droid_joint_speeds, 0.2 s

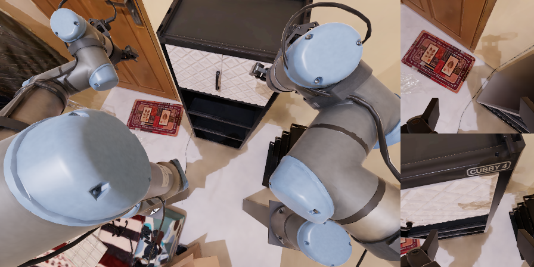R joints -33 -68 -118 -69 61 70, 426 -111 1174, 53 -6 -84, -27 -96 -10, 88. L joints -54 -87 -120 -38 81 3, 529 474 1072, 43 13 -89, 48 -87 11, 87. Camera 81 21 1605, 31 13 -94, 18 -98 -8

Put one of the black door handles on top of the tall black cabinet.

[0.00, 0.00, 0.00, 0.00, 0.00, 0.00, 0.00, 0.42, -0.39, 0.04, 0.25, 0.04, -0.14, 0.00]
